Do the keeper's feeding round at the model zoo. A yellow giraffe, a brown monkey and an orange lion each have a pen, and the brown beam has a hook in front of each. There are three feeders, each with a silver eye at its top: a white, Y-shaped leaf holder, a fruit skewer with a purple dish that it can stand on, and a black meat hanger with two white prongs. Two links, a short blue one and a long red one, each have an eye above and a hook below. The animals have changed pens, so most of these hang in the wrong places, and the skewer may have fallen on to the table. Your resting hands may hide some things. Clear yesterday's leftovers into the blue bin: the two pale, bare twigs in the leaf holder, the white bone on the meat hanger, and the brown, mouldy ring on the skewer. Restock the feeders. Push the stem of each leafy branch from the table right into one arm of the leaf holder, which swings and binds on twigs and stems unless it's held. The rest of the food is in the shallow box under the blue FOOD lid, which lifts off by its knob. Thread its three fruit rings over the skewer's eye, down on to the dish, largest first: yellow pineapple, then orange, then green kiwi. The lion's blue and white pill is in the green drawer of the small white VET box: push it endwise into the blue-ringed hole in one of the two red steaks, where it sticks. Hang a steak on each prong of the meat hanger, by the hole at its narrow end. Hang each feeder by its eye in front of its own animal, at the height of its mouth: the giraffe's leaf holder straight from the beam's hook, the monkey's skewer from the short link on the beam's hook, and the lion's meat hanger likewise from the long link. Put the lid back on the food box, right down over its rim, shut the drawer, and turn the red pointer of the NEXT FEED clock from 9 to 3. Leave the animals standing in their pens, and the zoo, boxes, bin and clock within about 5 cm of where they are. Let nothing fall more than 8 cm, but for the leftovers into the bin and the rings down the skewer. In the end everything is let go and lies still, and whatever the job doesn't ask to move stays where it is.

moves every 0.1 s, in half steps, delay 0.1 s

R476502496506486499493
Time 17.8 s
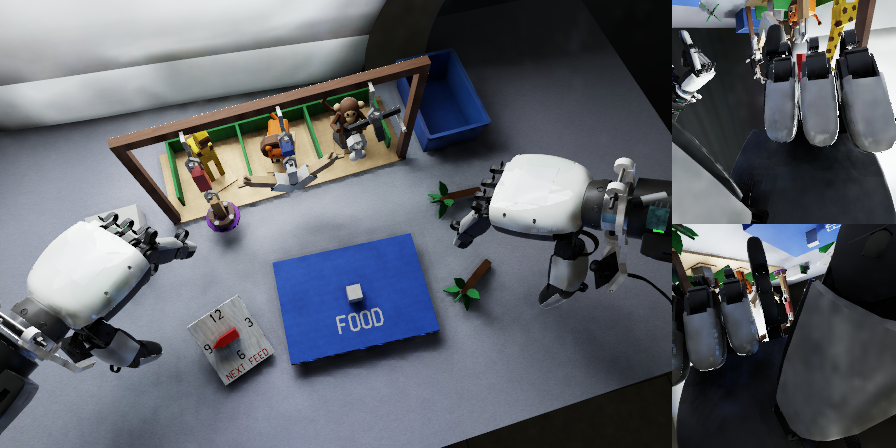C568 R550637295475588460574491433096 L449633282570572498526477594098

R451502489514472501493
R431498489518466503488
R420498481518462503490
R418498481518460503486
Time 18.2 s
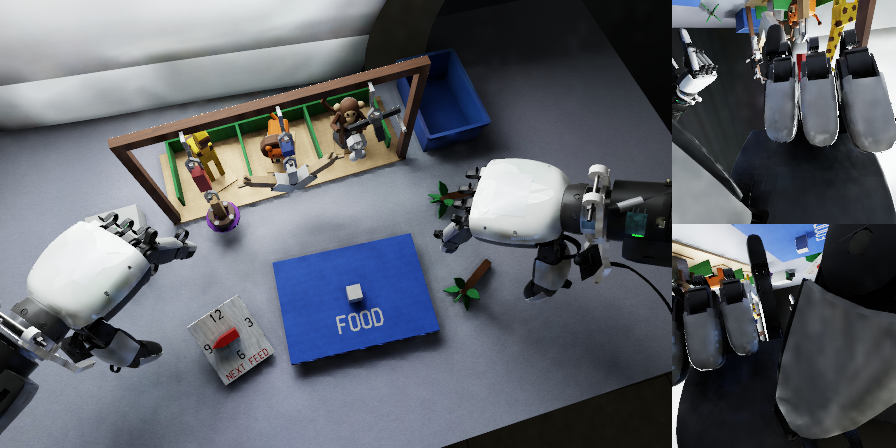C568 R542638294485593467586496448085 L449633282570572498526477594098

R420498481516462503490
R422498483518462503487
R421498485518462503491
R422498483518460503487
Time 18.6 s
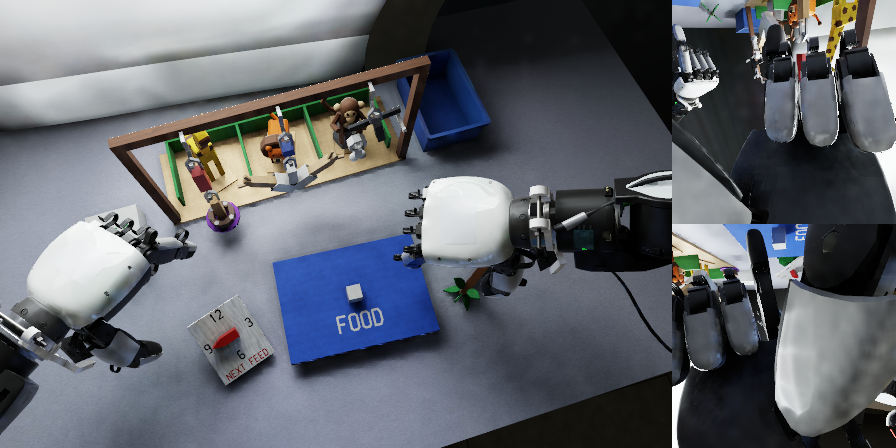C568 R530639292493597476596500471070 L449633282570572498526477594098

R422498483518460501490
R422498483518460501486
R425498486518462503490
R445496488509476504494
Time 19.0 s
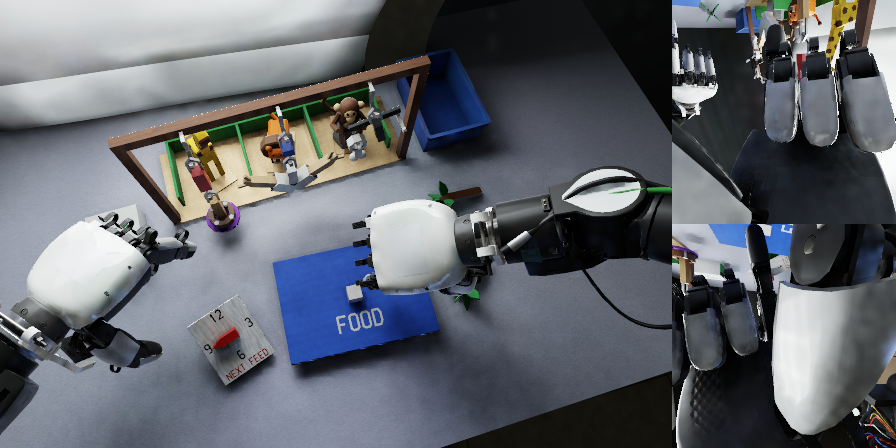C568 R518639290499599488600501496055 L449633282570572498526477594098

R456498488507480503490
R459498490510478502491
R463498493510480500494
R463496491508482501500
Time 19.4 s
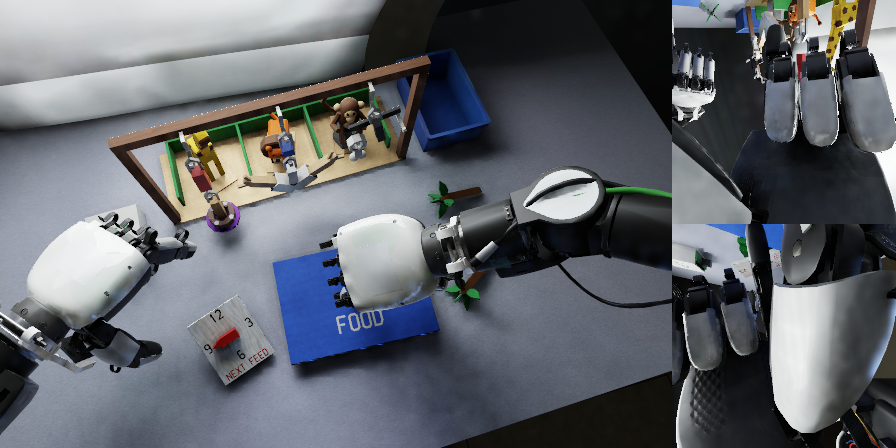C568 R512639289500600493600500507046 L449633282570572498526477594098

R473496493504488503500
R479500494504490501494
R482504497506488501494
R478504496506488501500
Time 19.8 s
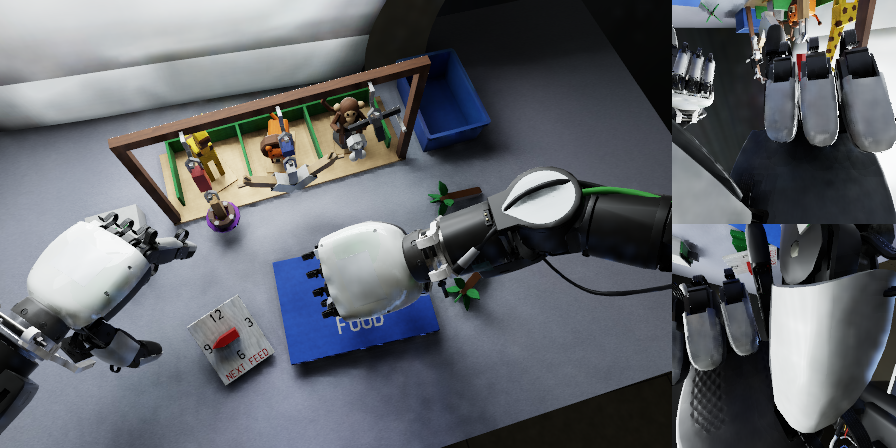C568 R508640288501600497599500516042 L449633282570572498526477594098

R479504494504488501500
R479504494506488501500
R485500495504492501500
R491498496
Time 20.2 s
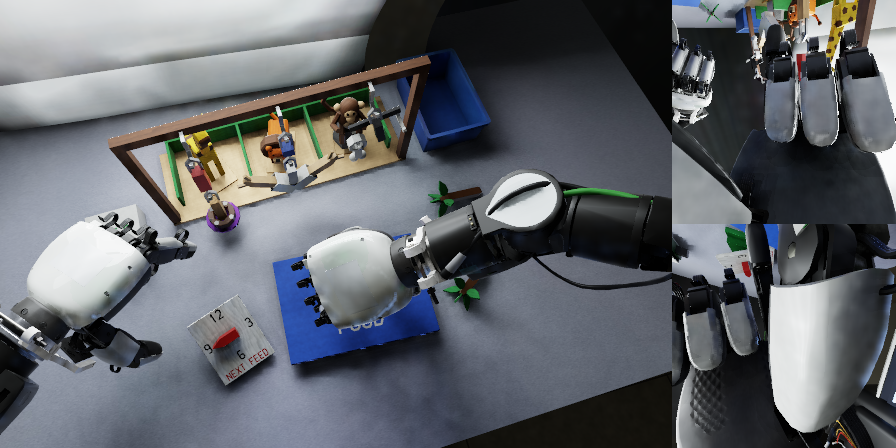C568 R505641288501600500598499522041 L449633282570572498526477594098

R494498499
R496498499
R496498497
R494498497
R496498497
R496498497
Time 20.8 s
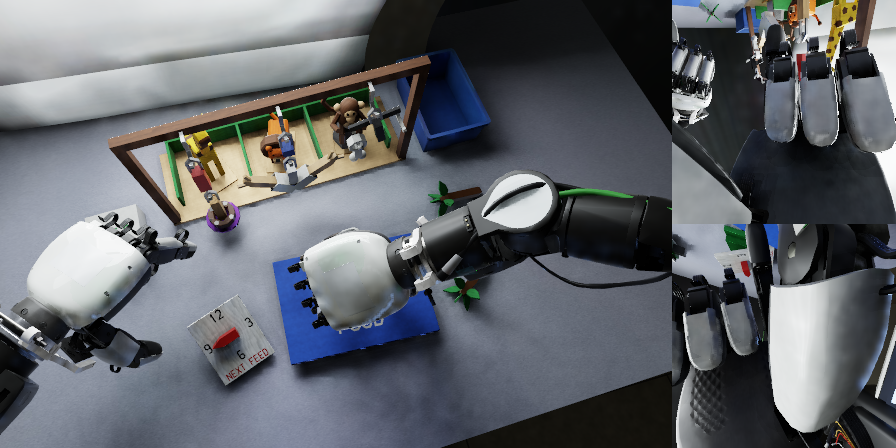C568 R505641288501600500598499522041 L449633282570572498526477594098

hold
hold
R498508500
R498516498
R498520498
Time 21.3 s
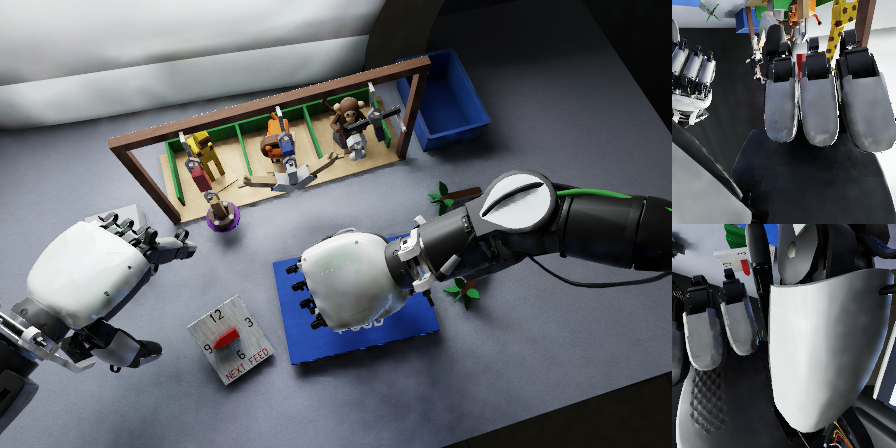C568 R504641287500600501597500523041 L449633282570572498526477594098

R503522496
R502520500
R502520500
R500518500
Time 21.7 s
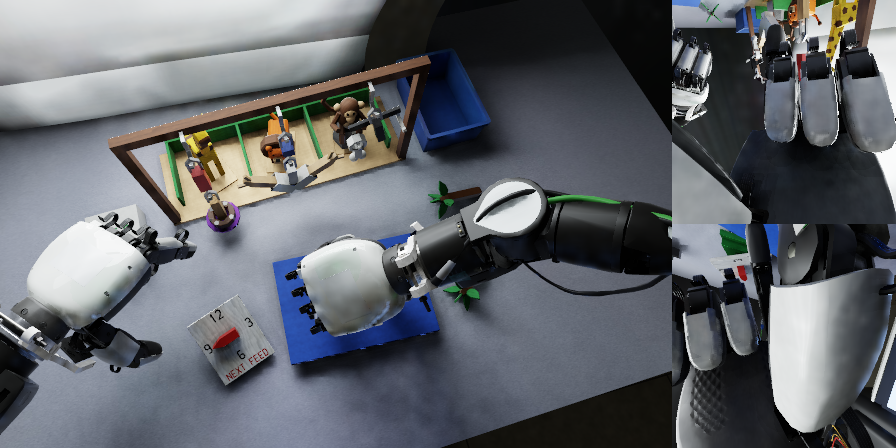C568 R504644287500600501597500524041 L449633282570572498526477594098

R502514498
R502508498
R502504500
hold
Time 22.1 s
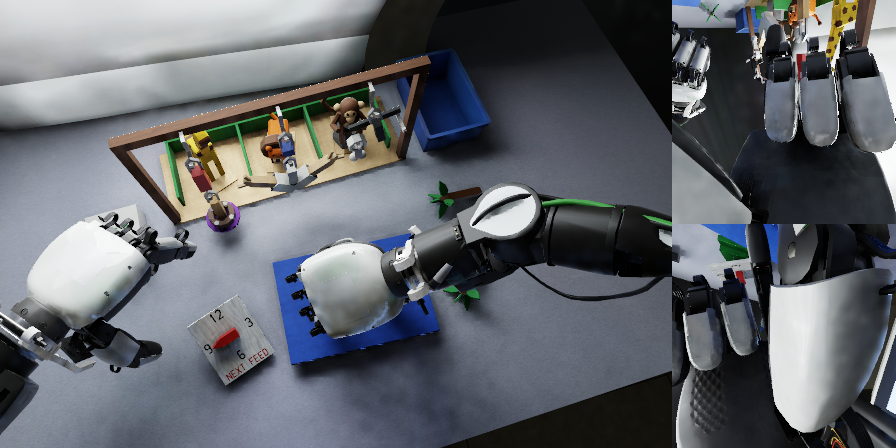C568 R504646287500600501597499523041 L449633282570572498526477594098

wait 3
R502504500
R500506500
R500506500
R500506500
R500506500
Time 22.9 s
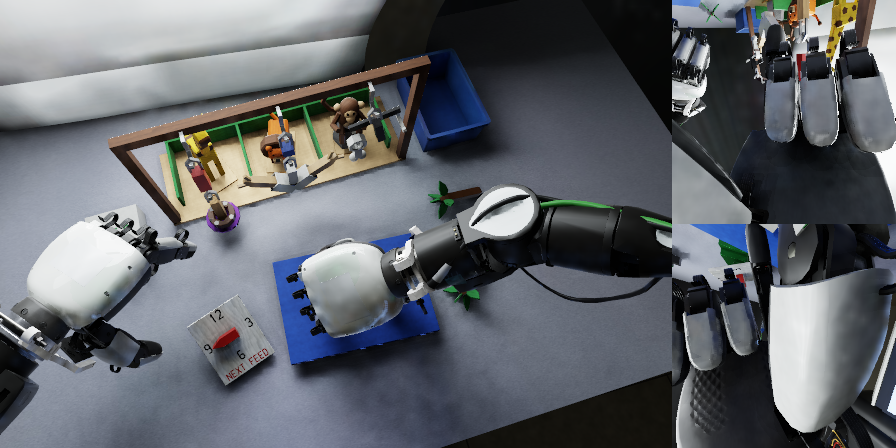C568 R504647287500600501597499523041 L449633282570572498526477594098

R500508500
R500508500
R500508498
R500500500
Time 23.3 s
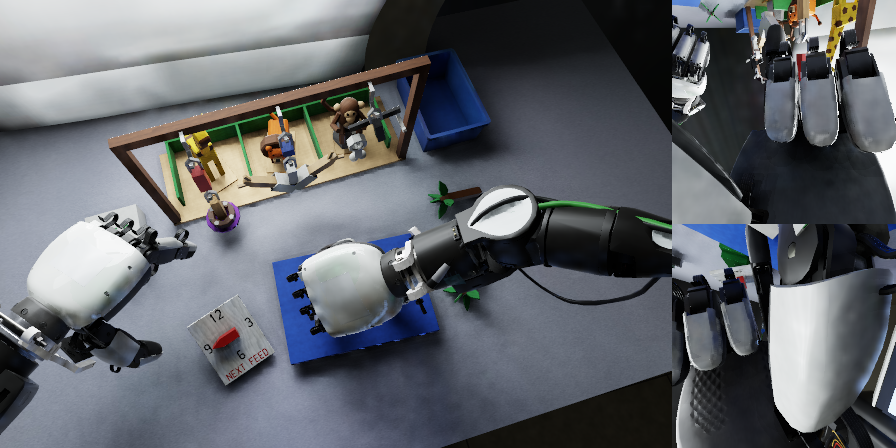C568 R504648287500600500597500523041 L449633282570572498526477594098

hold
hold
hold
hold
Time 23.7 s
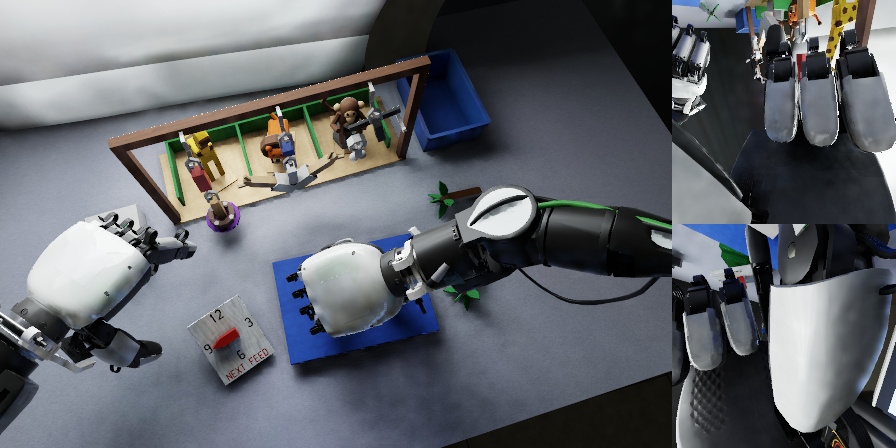C568 R504648287500600500597500523041 L449633282570572498526477594098

R502500500500500500461
R502498498500500500461
R502498498500500500477
R500498498500500502487
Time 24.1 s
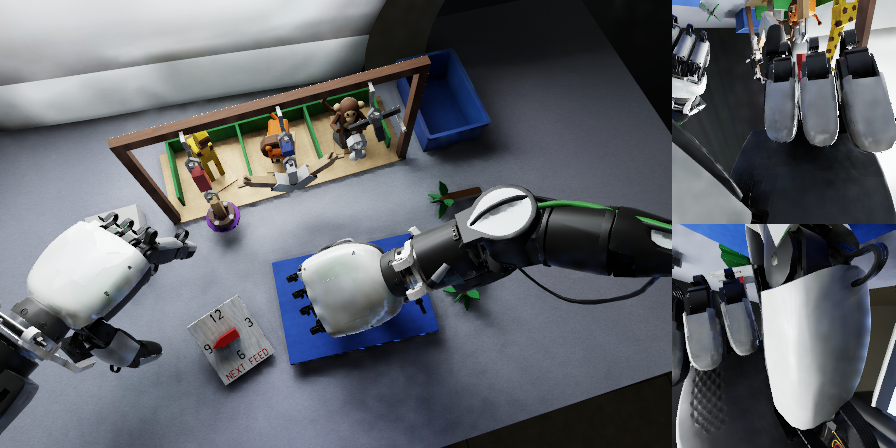C568 R504648287500600500597500523017 L449633282570572498526477594098

R500498498500500502487
R500500498500500500487
hold
hold
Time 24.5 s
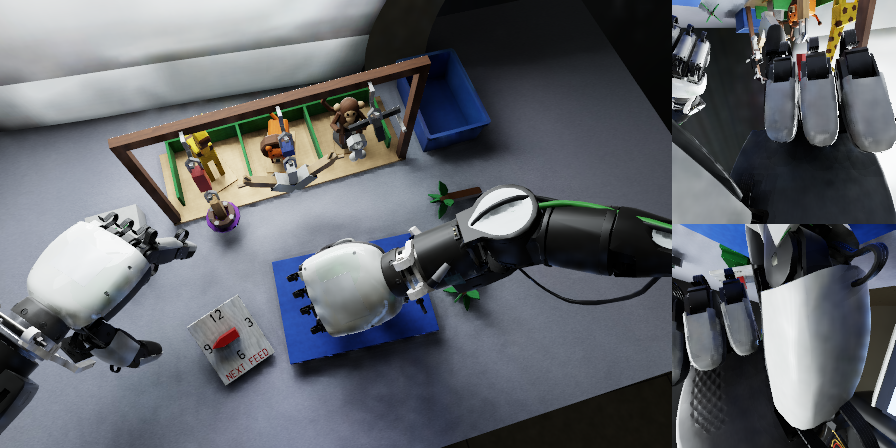C568 R504648287500600500597500523017 L449633282570572498526477594098

R498468498
R500436498
R518432503
R537442509503502505490
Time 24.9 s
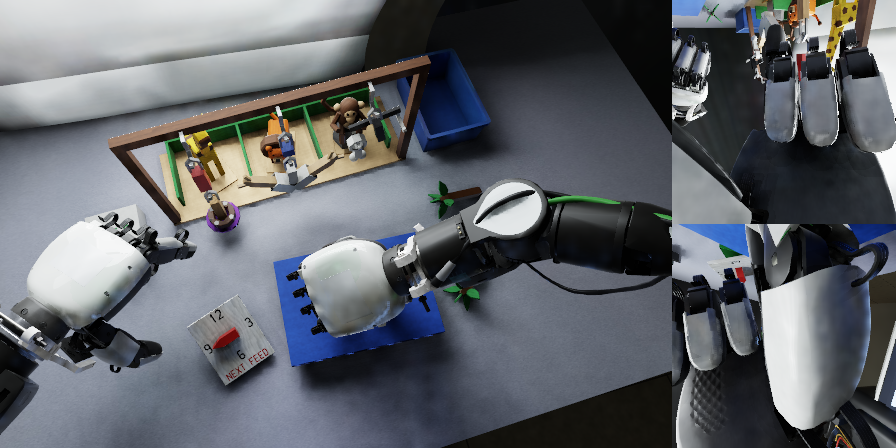C568 R505640286500600500597500523017 L449633282570572498526477594098

R566470508502508502490
R580488509502510500490
R588498506498510498490
R562500504498506498490
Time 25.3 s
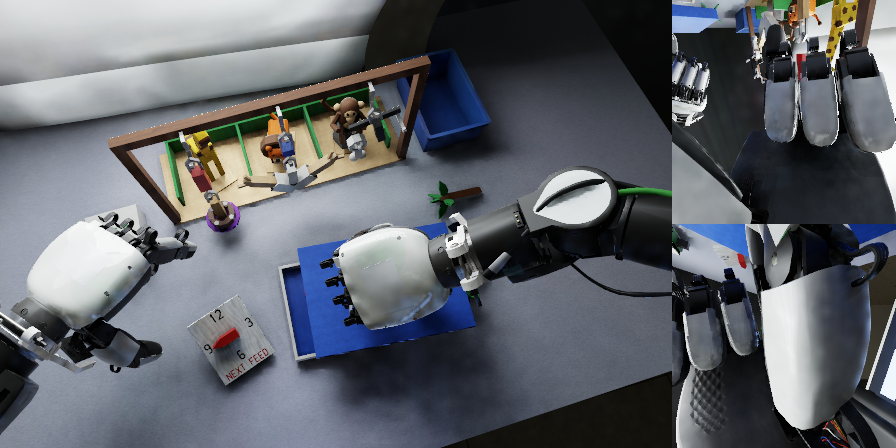C568 R517636287499600501598501519017 L449633282570572498526477594098

R560500505498506498490
R568500505500508498490
R579500501498508500490
R562500504498508498490
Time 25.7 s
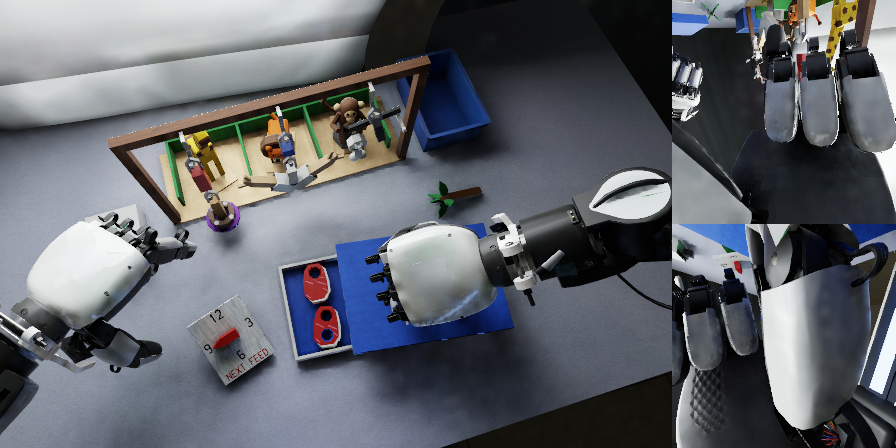C568 R528636288499600501599501516017 L449633282570572498526477594098

R564500506499508496490
R570498507500508498490
R580500505498508500490
R566500506498508498490
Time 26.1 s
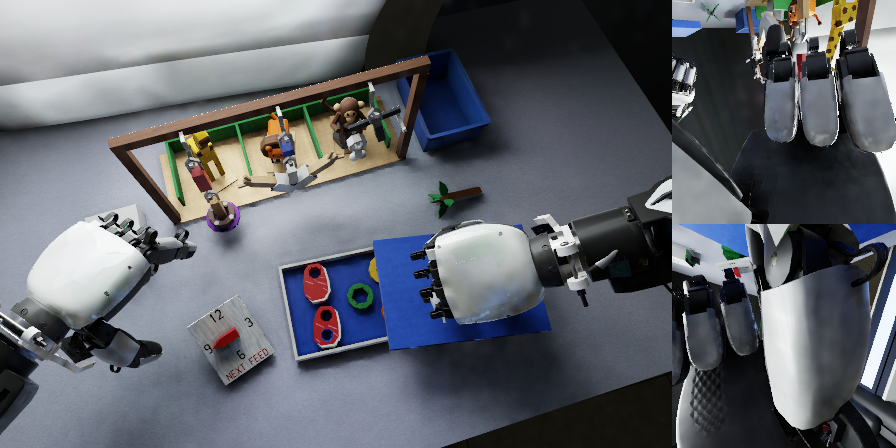C568 R540636288498600501599501512017 L449633282570572498526477594098

R568500507499508496490
R572498507500506498490
R582500505500508498490
R564500508501508496490
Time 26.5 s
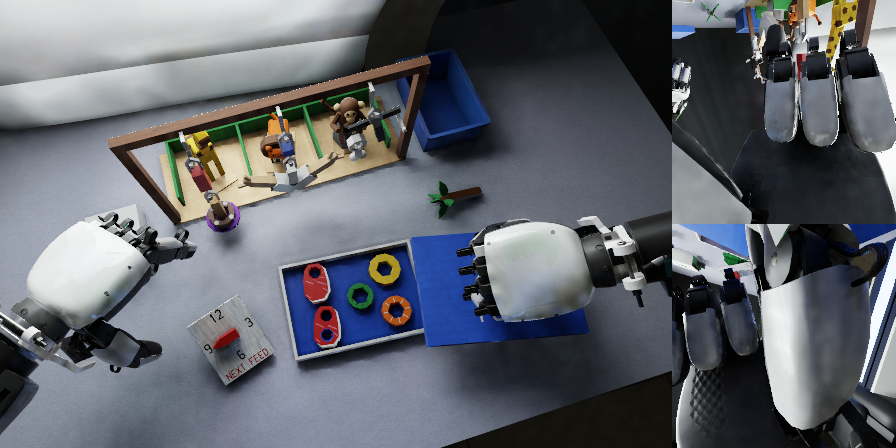C568 R552636289498600501600502508017 L449633282570572498526477594098

R566502504499506496490
R570498505498506500490
R585502502496508497490
R564502504499506494490
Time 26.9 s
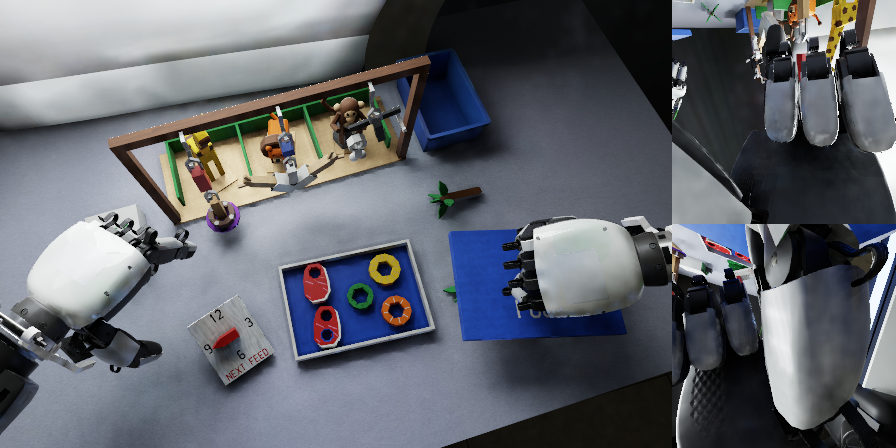C568 R564636290498600501600502504017 L449633282570572498526477594098

R563502502499504496490
R567500502500506500490
R583504501496508497490
R559506499497504495490
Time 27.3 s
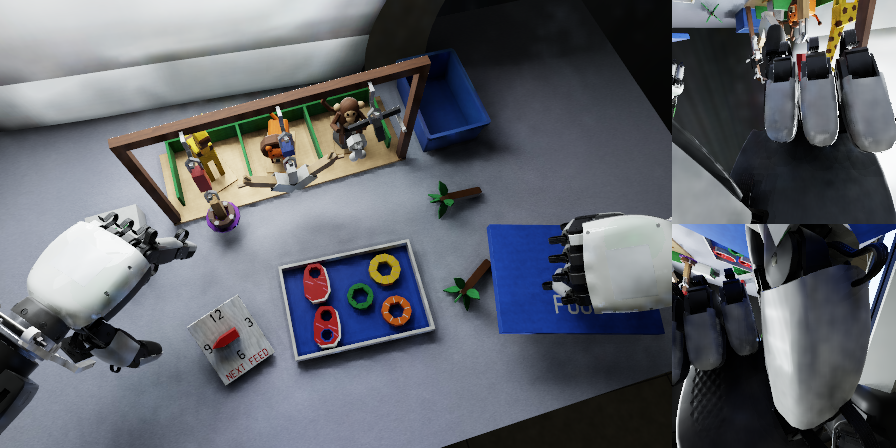C568 R576635291499600502600501499017 L449633282570572498526477594098

R549520497496502497490
R545530498498504500490
R539530497
R523534496
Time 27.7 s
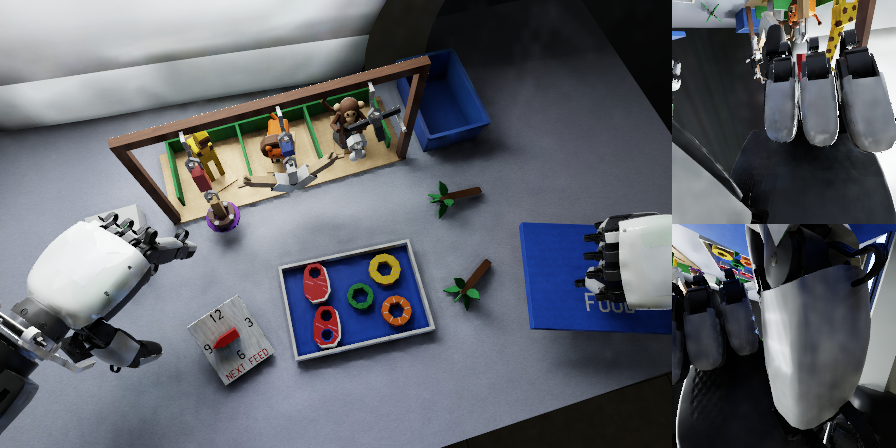C568 R585639291501600501600499497017 L449633282570572498526477594098

R506534499
R500534500
R500530500
R500524502
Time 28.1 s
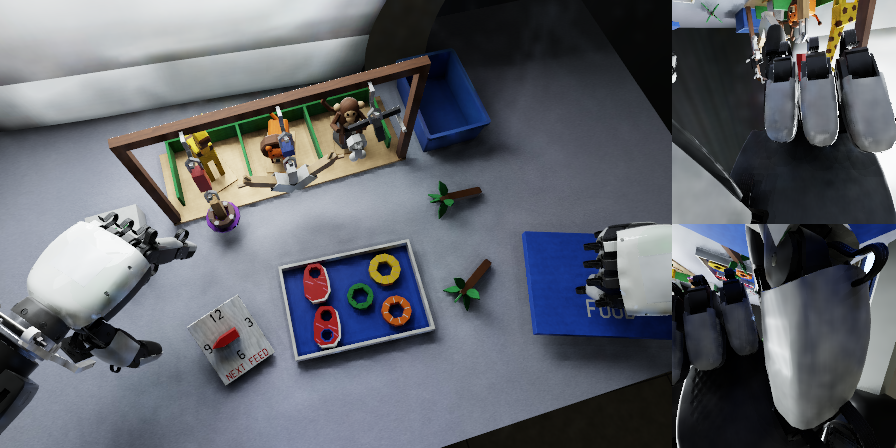C568 R585644291501600500600499497017 L449633282570572498526477594098

R500520502
R500518502
R498516502
R497516504
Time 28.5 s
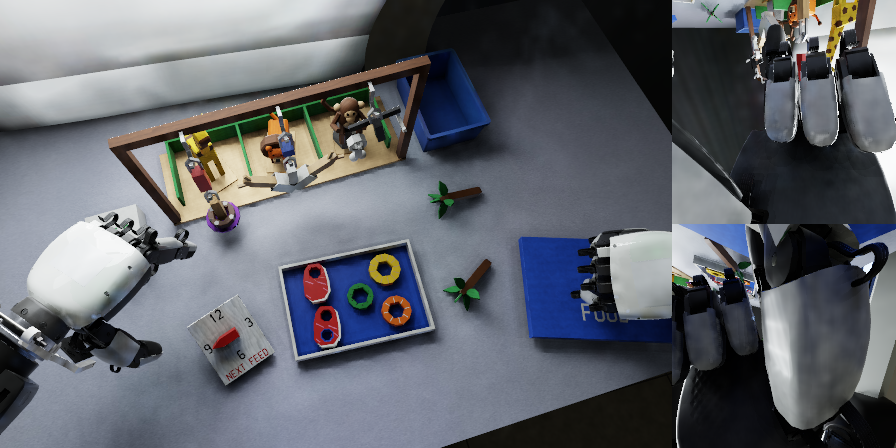C568 R586648290501600500600499497017 L449633282570572498526477594098

R497514504
R499508504
R499504504
hold
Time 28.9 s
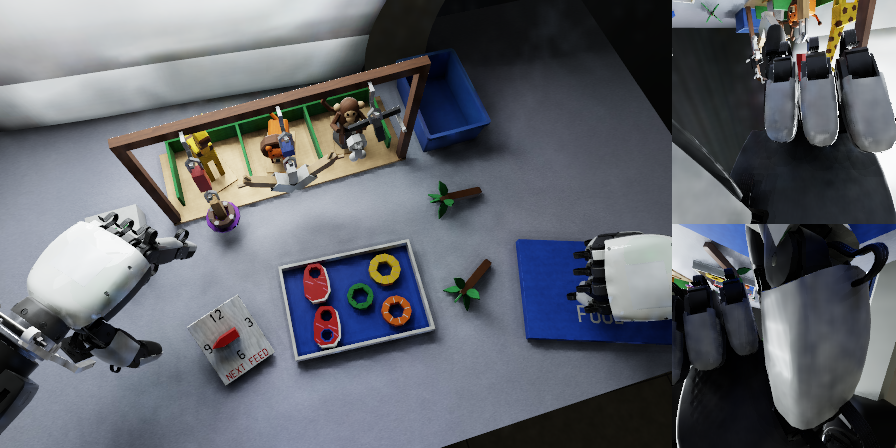C568 R586650290501600500600499497017 L449633282570572498526477594098

hold
hold
hold
hold
hold
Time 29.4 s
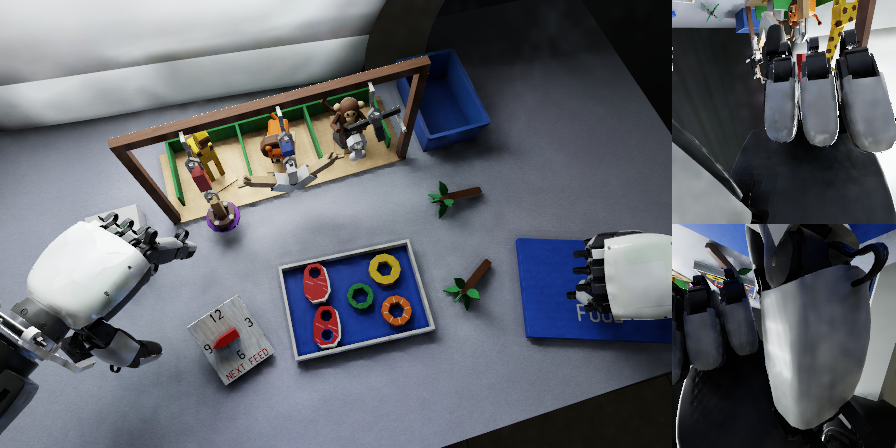C568 R586650291501600500600499497017 L449633282570572498526477594098

R500500500500500500523
R500500500500500500523
R500500500500500500515
R500500500500500500511
R500500500500500500508
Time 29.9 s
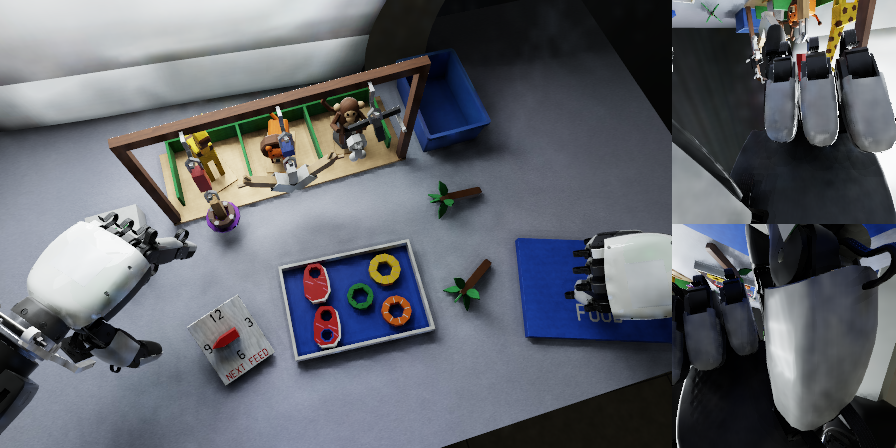C568 R586650291501600500600499497028 L449633282570572498526477594098

R500500500500500500506
R500500500500500500505
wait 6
R494470501 L509496508508504510494
R487440504 L517494515515508519494
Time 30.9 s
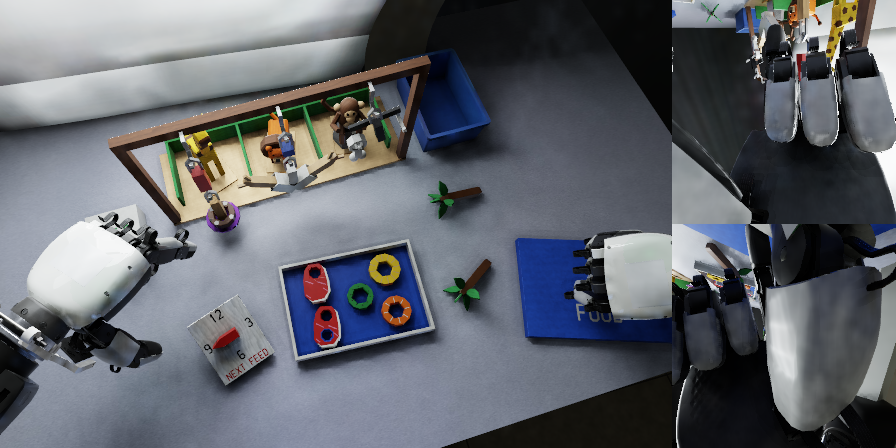C568 R585650291501600500600499497030 L449633282568573499527476593098

R489440506 L520492512512508514500
R476454518518496501500 L524492513513508517493
R461466523532492504500 L527494519520510524494
R443472520535490507500 L537490521522512524491
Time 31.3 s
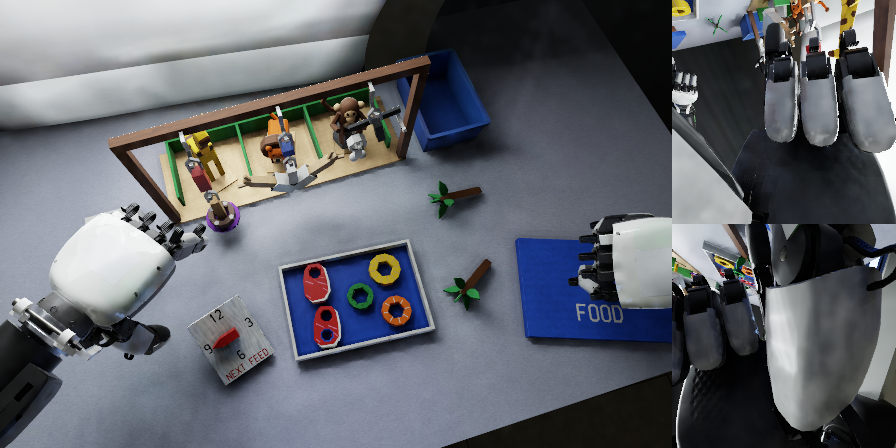C568 R581640295500599512600500501030 L453632287554584506538469587090

R436476518533492506500 L537490521522512526493
R431476520533492508500 L537494521520512526491
R430476524533492508500 L537494519520512524493
R431478522533492508496 L537494519520512524490
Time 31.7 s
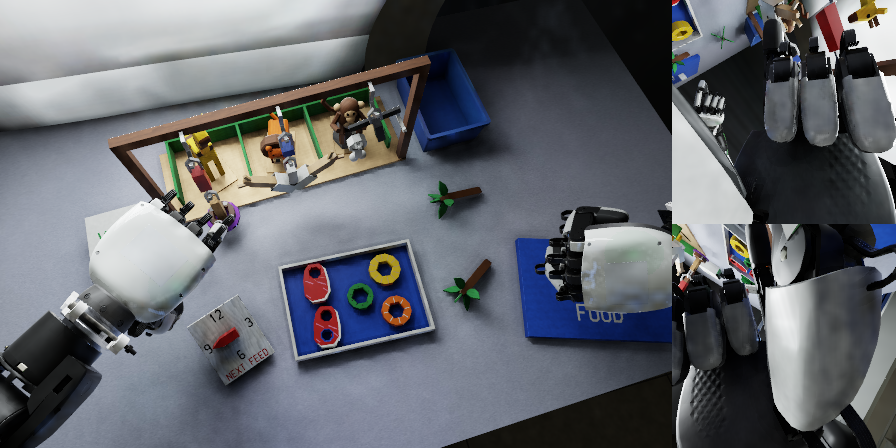C568 R570636299494594534600503508030 L458630291539591516550465579081

R429480521533492506500 L537494519520514526493
R429482519533492508500 L537494521520514526491
R429482521533490508500 L537494521520512526494
R427484519531490508500 L539494520520512526491
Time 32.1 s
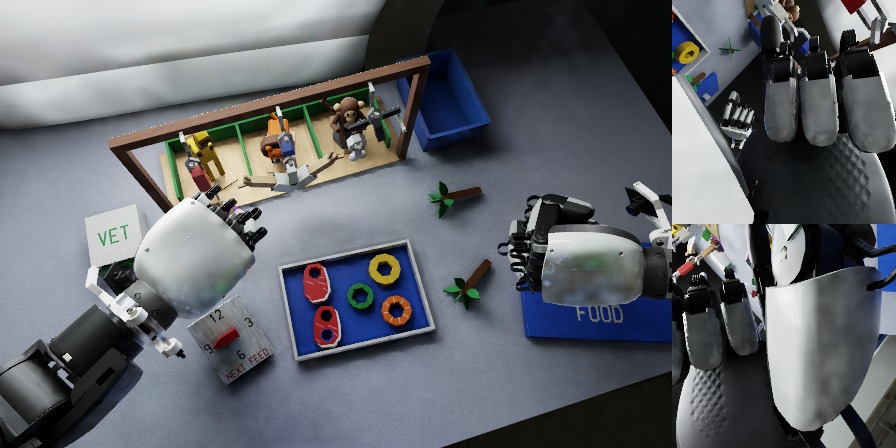C568 R556631306487579560599504516030 L463627297518593530566465567069

R427484521533490508500 L539496520520514524493
R427484521533490508500 L537496521520514524490
R429486523533490508500 L534496523522512526493
R428486525533490508500 L534494523522512526491
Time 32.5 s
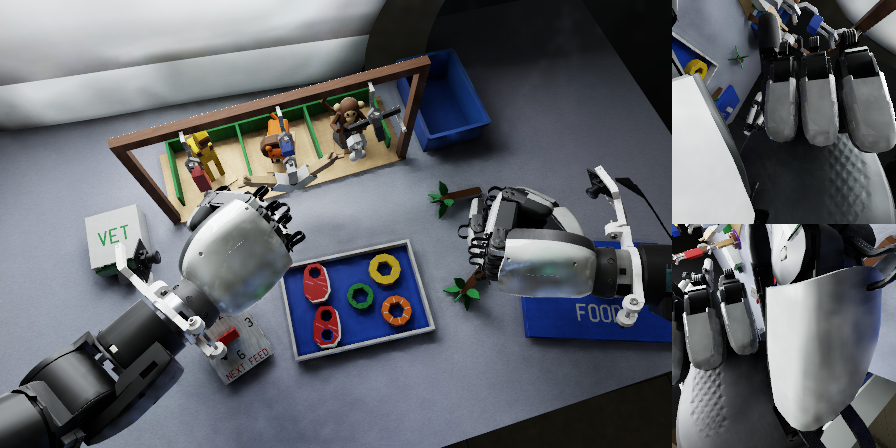C568 R543626312479560577597502525030 L469625302503589545578470555057

R428486525533490508500 L534496523520512526494
R432486526531492506494 L534496523519512528491
R437490523528492505494 L535498521520512526493
R459496513515494505500 L526502511510508514500
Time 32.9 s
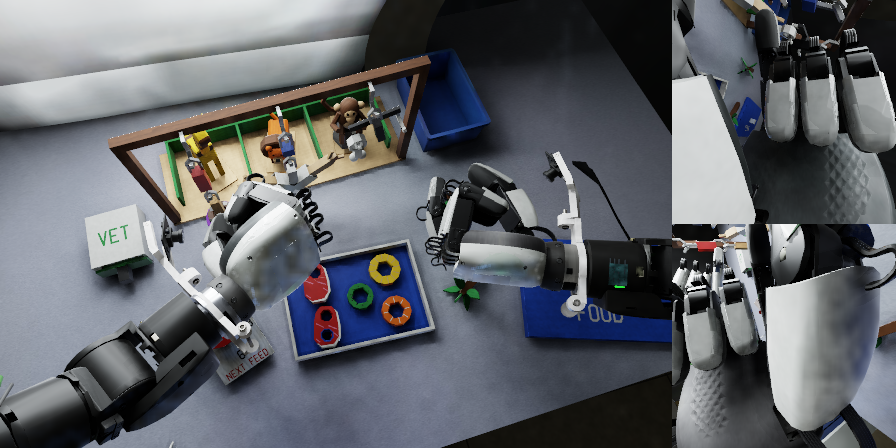C568 R531622317472540587595499531027 L475623307489580559588479544047

R481502503506498503500 L524502513512508514493
R494502499 L527494521518510524494
L520498514512508514500
L522500510508508512493
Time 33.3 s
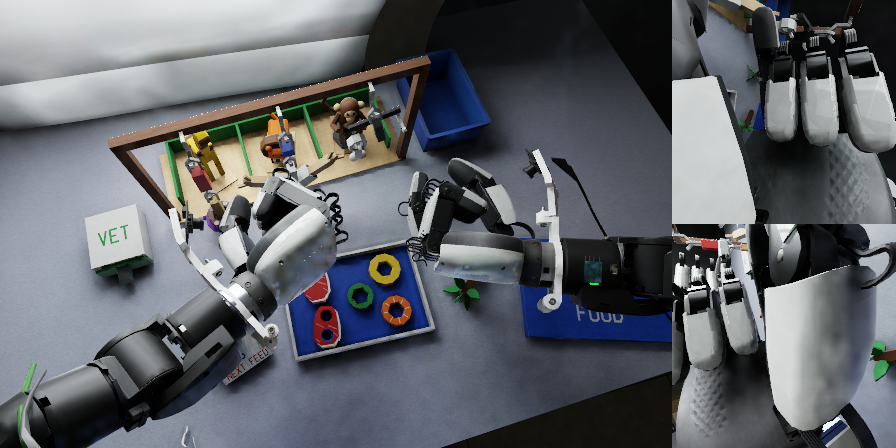C568 R528623317470537588595500532026 L478623309484573566591486538041

L520496514513508517494
L520498514513506517500
L517500509506504509500
L513502507505504507495
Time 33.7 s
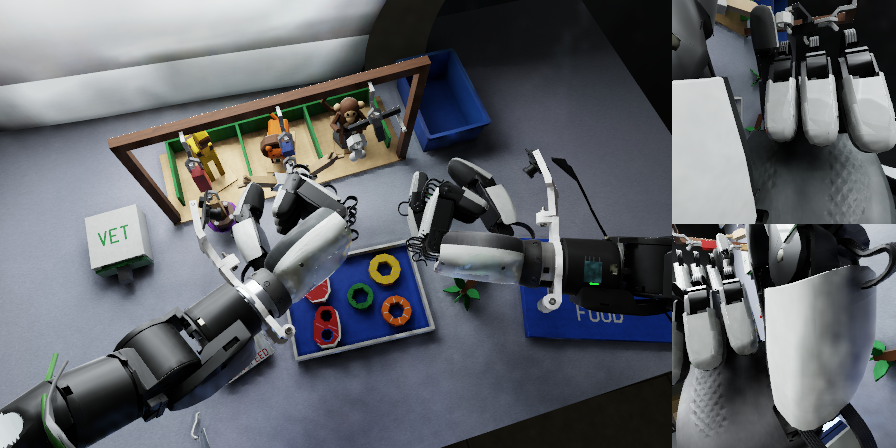C568 R528623317470537588595500532026 L482622312479564574594494532035

L511498508508506510495
L513500508508506512500
L515500509508506512500
L515498509506504509500
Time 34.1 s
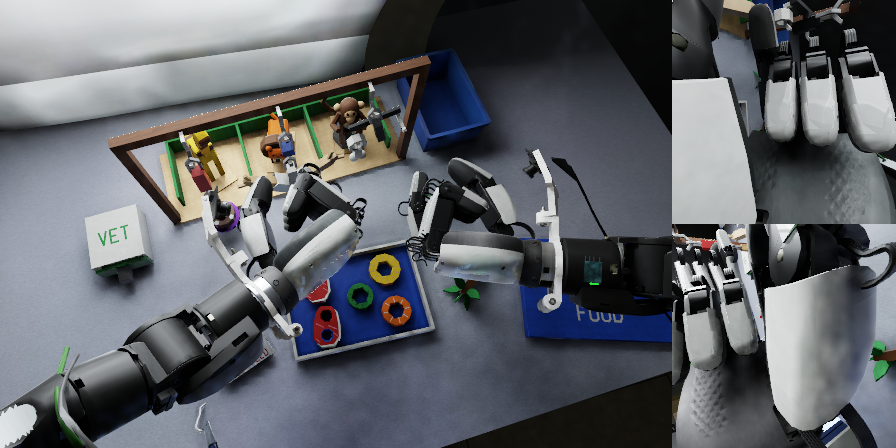C568 R528623317471537588595500532026 L484621314477559578596499529031

L509500506503502505500
L504500501
hold
hold
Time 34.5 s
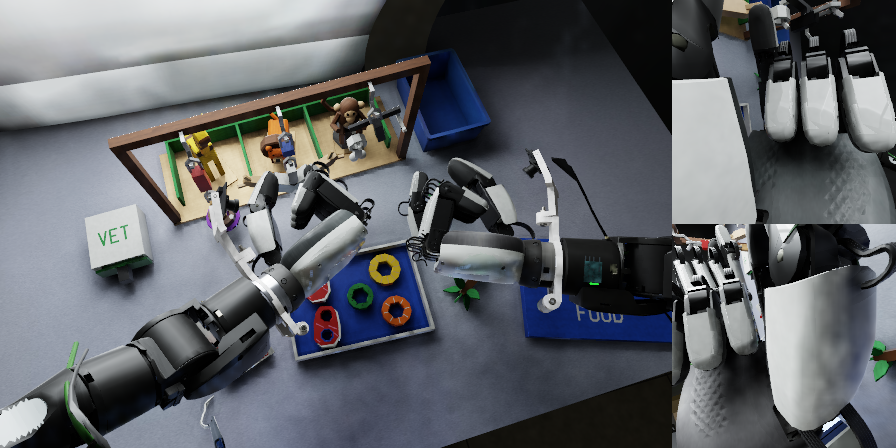C568 R528623317471537588595500532026 L485621314477557579596500528031

L497508514
L493514525
L493512527
L497506516
L502504513
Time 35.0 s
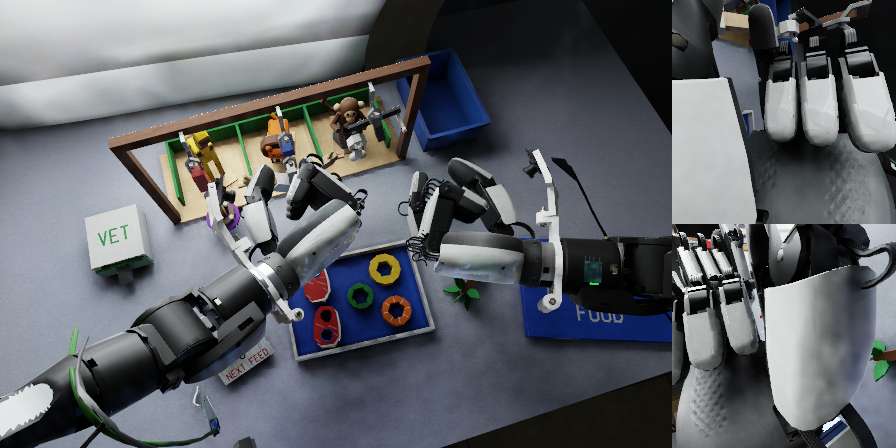C568 R528623317471537588595500532026 L483623318476557579596501529031

L500506512
L499506514
L497506514
L499506514
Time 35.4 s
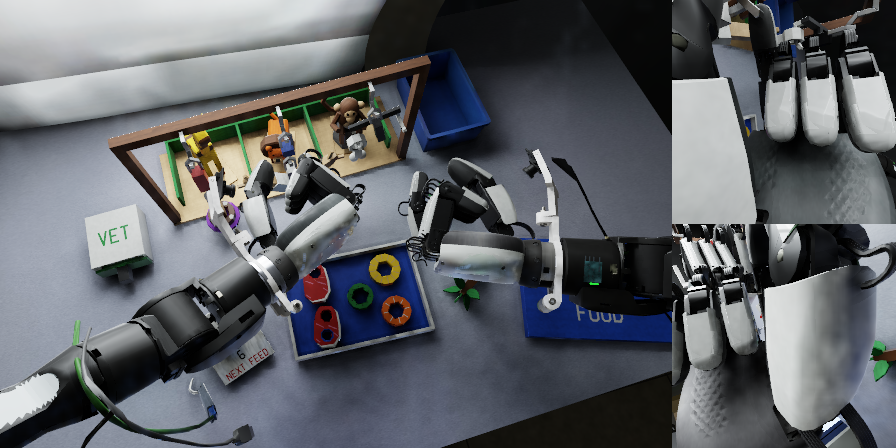C568 R528623317471537588595500532026 L482625321476557578596501528031

L500502510
L501500506
L501502506
L501502504502500498472
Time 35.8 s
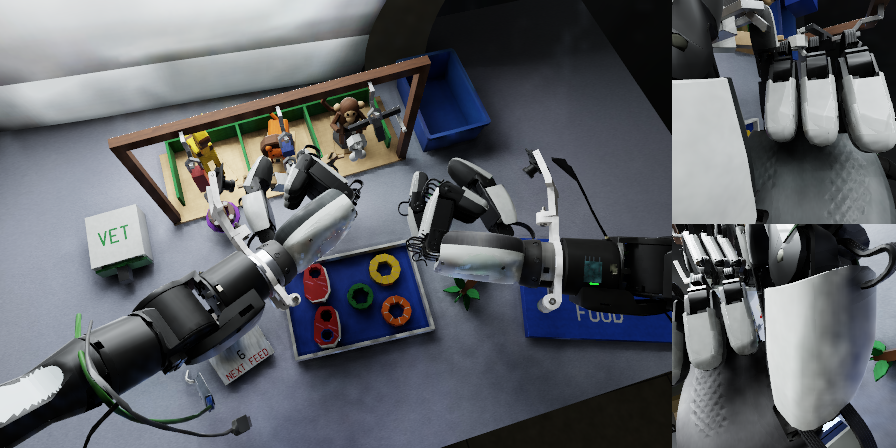C568 R528623317471537588595500532026 L482626322476557578596501528031

L502500502502500498472
L504498501500500498484
L502500500500500500490
L502500500500500500490
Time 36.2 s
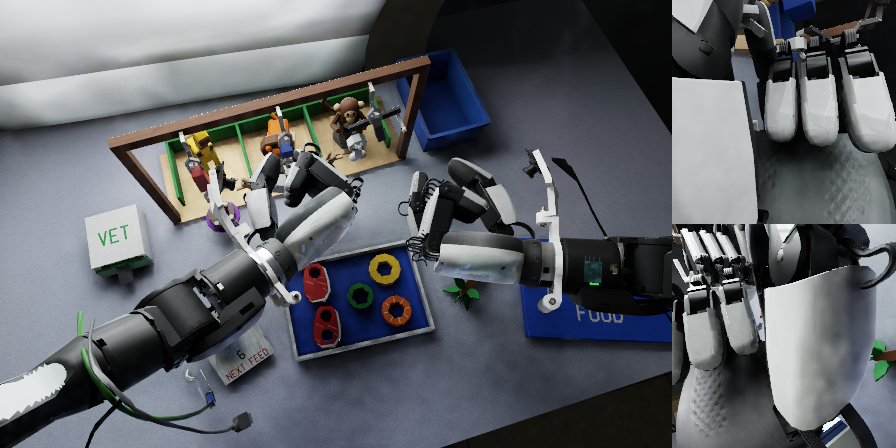C568 R528623317471537588595500532026 L482625323477557579596500528014

L502500498500500500490
hold
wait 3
L500492498
L501484496500502502490
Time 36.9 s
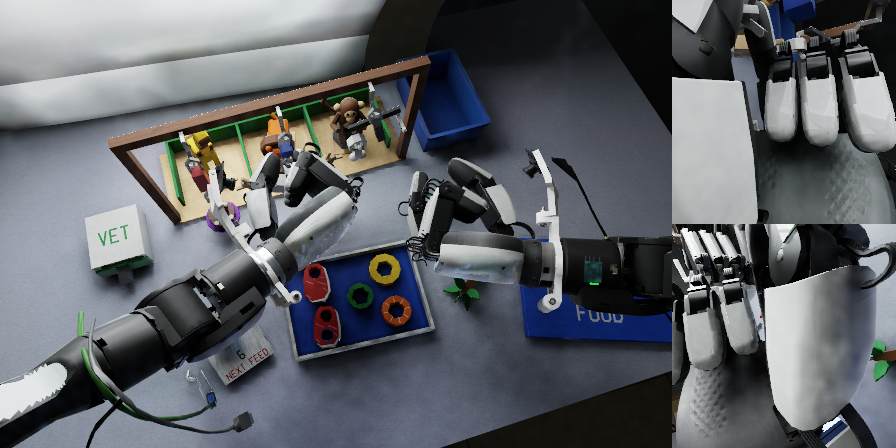C568 R528623317471537588595500532026 L483625323477557579596500528014

L503476484
L502470478
L506476458
L513482439
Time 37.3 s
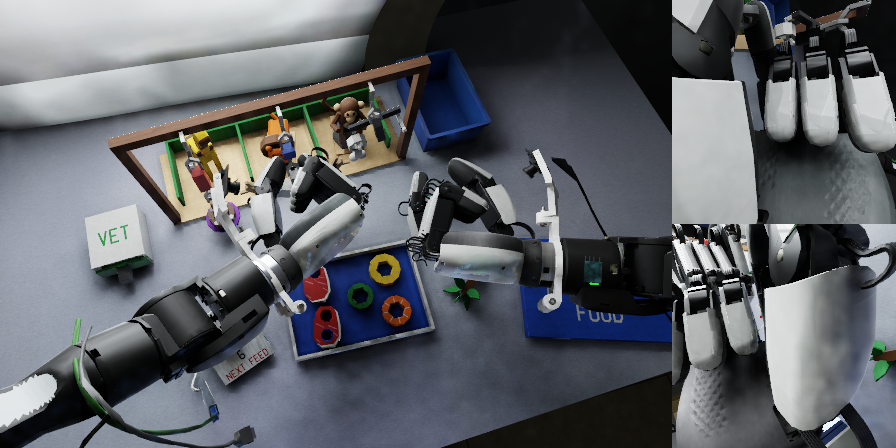C568 R528623317471537588595500532026 L485621318477556580596502527014

L510486435505510497491
L505490442513522498491
L493482450523530506491
L490478453527532507491
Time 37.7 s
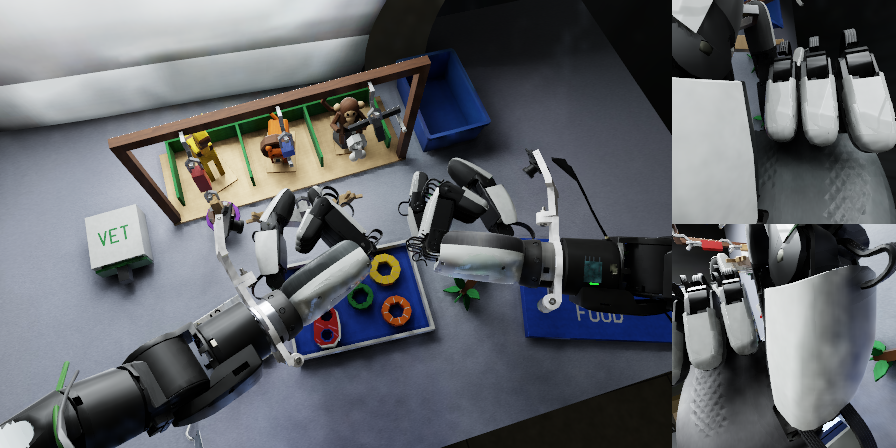C568 R528623317471537588595500532026 L488620307486553584599500517014

L491476451529534507491
L495478450528534505491
L493478450528534505491
L493480450528534505491
